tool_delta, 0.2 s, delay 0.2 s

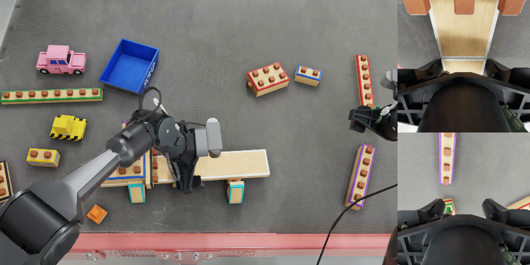R 402 704 383, 0 94 35, -97 -9 24, 60. L 21 803 332, 38 92 3, -8 0 100, 63. Camera 840, 3 88 47, 100 -3 0

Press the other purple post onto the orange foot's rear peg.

R560485522505530510501 L501495501500500500459
